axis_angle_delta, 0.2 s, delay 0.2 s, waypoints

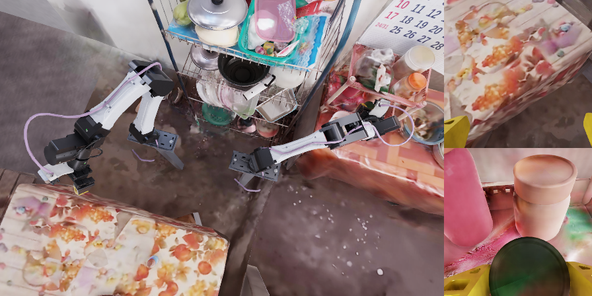R 430 -688 -243, 89 -5 -45, -6 -100 -1, 55. L -259 381 12, -67 39 -64, 51 86 0, 93. Camera -212 -145 868, 23 7 -97, 27 -96 0

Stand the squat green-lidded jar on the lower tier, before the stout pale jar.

right position: 0.1 -0.2 -2.0; rotation: 0.10 0.99 -0.03 9.7; gripper: 1.4
left position: 0.0 0.0 0.0; rotation: -0.66 -0.33 0.67 0.4; gripper: 9.4
